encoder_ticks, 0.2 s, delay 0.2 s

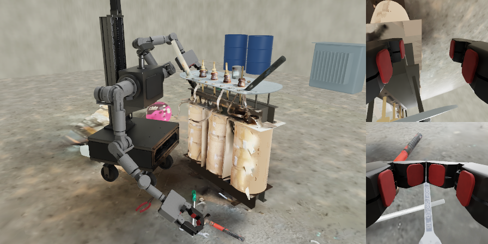R joints -91 86 -85 50 126 -12 58, 607 -463 47, 83 5 -55, 1 -100 -9, 1. L joints 63 -106 -42 -115 -16 -74 88, 298 464 706, 55 0 -84, 51 79 33, 106. Camera 945 -1737 1199, -32 88 -34, 94 34 0
1016,3029,1083,2620,3479,1913,2703,1,2764,842,1575,743,1865,1204,3051,106

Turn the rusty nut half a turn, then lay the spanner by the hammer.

991,3036,1098,2645,3472,1903,2685,41,2764,842,1575,743,1865,1204,3051,106
